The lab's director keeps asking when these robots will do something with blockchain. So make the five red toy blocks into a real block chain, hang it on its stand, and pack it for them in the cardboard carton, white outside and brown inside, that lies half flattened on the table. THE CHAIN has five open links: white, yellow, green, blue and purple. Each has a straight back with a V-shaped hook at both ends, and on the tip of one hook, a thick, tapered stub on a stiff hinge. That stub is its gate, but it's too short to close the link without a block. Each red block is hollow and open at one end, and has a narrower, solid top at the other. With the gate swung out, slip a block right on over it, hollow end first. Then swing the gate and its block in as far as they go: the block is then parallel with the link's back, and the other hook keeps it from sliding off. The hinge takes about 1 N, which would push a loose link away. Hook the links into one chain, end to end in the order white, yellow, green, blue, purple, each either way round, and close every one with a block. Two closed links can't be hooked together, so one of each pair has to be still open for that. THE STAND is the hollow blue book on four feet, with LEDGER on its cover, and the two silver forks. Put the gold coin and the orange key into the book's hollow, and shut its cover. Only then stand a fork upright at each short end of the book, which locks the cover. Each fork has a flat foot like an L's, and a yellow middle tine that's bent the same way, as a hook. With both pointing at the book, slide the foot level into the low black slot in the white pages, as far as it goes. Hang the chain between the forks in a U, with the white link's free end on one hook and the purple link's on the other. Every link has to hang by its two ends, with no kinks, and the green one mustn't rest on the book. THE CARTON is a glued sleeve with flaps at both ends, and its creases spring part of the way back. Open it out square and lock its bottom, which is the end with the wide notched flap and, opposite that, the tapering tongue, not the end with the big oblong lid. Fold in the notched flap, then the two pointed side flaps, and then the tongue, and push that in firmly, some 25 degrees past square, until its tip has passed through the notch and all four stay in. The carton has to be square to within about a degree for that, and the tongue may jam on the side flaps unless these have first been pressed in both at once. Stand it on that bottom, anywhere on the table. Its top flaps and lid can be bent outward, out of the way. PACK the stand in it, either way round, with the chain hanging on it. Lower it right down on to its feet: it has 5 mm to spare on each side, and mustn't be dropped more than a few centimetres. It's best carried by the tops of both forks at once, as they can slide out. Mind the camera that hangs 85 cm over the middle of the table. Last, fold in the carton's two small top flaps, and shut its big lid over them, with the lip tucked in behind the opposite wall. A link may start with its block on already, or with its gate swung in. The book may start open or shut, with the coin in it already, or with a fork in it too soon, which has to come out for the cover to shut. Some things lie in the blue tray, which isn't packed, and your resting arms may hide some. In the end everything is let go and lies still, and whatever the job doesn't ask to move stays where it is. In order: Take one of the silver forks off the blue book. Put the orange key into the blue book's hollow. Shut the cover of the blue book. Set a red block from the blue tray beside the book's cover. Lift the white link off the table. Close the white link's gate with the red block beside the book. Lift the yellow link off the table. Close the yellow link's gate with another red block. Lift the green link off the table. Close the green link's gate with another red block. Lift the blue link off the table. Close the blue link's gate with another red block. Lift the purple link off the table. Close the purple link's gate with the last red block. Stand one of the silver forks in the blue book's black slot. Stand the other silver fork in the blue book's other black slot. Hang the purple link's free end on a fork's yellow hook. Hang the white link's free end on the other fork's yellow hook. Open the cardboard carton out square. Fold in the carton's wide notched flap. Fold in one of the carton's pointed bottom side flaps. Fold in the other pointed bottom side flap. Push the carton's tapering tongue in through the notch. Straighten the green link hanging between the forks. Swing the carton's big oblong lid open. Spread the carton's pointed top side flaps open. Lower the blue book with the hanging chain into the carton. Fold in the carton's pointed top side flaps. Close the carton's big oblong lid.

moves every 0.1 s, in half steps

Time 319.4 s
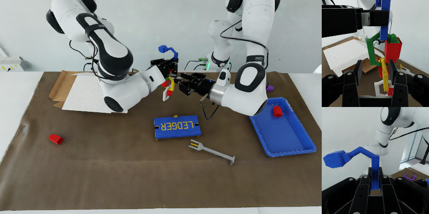C554 R520635411563512577578490438014e410608455 L523651400426524562566510575047e604601467

R502498498 L570516472514492474500
R502498498 L572524480518492466500
R502498498 L560520488516492470500
R502498498 L568520492516490466500
